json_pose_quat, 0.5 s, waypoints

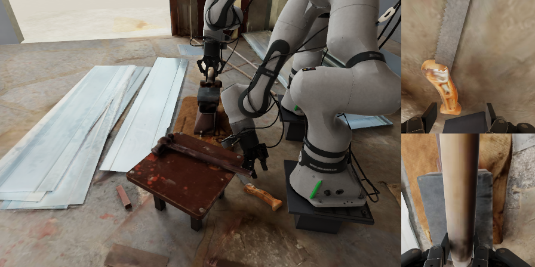R 413 -280 252, 0 25 -97, -100 -2 0, 33. L 154 125 70, -43 39 -82, -59 -80 -7, 67. Camera 240 900 829, 15 -78 -60, -98 -18 -1
{"right": {"position": [0.413, -0.280, 0.252], "rotation": [0.087, -0.707, 0.696, 0.088], "gripper": 0.033}, "left": {"position": [0.154, 0.125, 0.070], "rotation": [0.126, -0.908, 0.288, 0.276], "gripper": 0.067}}

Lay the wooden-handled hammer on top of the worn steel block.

{"right": {"position": [0.418, -0.276, 0.232], "rotation": [0.086, -0.710, 0.694, 0.085], "gripper": 0.000}, "left": {"gripper": 0.066}}
